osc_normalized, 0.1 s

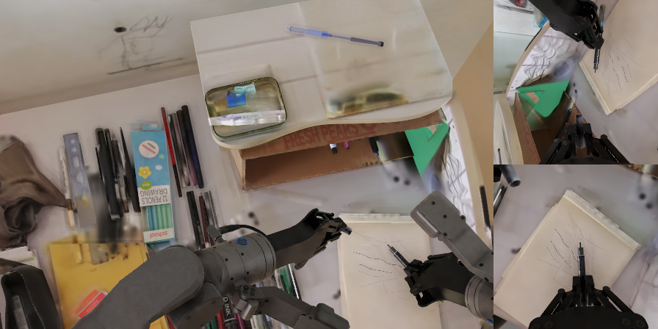R 282 -169 43, 38 31 -87, 58 -81 -3, 7. L 334 -56 112, 31 -77 -55, -45 39 -80, 10. Camera 150 80 905, 34 -3 -94, -8 -100 0

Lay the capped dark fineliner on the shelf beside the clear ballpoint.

[-0.005, 0.036, 0.068, 0.065, -0.001, 0.133, 1.00, -0.002, -0.003, 0.000, 0.002, 0.002, -0.006, 1.00]
